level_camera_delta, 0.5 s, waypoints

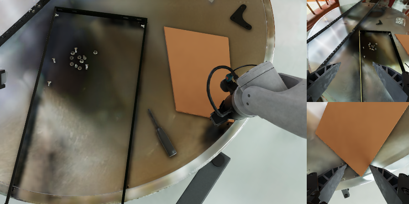R 197 859 303, -9 98 15, 86 0 50, 56. L -360 657 322, 8 82 56, 99 -1 -12, 83. Camera 874, 0 93 37, 100 0 0

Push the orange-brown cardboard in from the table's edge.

R509483491500500500527
